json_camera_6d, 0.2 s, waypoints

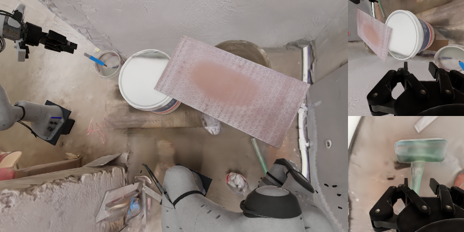R 511 339 1018, 14 -1 99, -94 32 13, 59. L -426 -284 791, 77 16 62, -63 4 77, 56. Camera 1150, -19 -15 -97
{"right": {"position": [0.511, 0.339, 1.018], "rotation": [0.319, 0.947, -0.039, -0.938, 0.321, 0.132], "gripper": 0.059}, "left": {"position": [-0.426, -0.284, 0.791], "rotation": [-0.103, 0.986, -0.133, -0.632, 0.038, 0.774], "gripper": 0.056}}

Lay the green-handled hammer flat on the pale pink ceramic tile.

{"right": {"position": [0.515, 0.336, 1.026], "rotation": [0.319, 0.947, -0.020, -0.938, 0.319, 0.135], "gripper": 0.015}, "left": {"position": [-0.426, -0.284, 0.791], "rotation": [-0.109, 0.985, -0.133, -0.628, 0.036, 0.777], "gripper": 0.056}}
